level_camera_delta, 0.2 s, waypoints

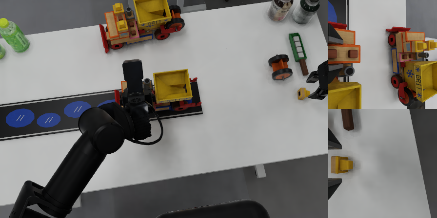R 472 1052 409, -17 98 0, -2 0 -100, 46. L -78 971 371, -9 76 64, 99 0 13, 31. Camera 1113, 0 95 31, 100 0 0

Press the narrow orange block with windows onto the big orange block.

R500500500500500500499 L500504499500500500469
